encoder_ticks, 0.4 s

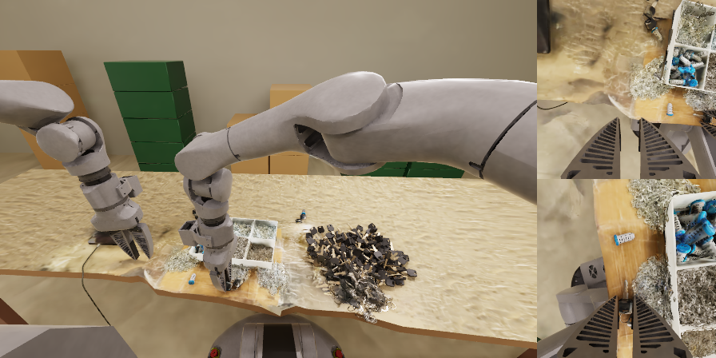R joints 12 22 -120 -56 106 -67 7, 146 154 22, 0 0 -100, 97 -26 0, 22. L joints -48 65 153 -92 -141 63 25, 173 377 113, 0 -11 -99, 1 -99 11, 31. Base. Camera -236 24 590, 86 1 -51, 1 -100 0
2181,2302,681,1409,3259,1286,2131,22,1496,2788,3792,1003,441,2768,2330,31,0,0,2048

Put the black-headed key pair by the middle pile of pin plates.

2183,2303,679,1410,3262,1288,2128,17,1496,2787,3793,1004,441,2768,2330,32,0,0,2048
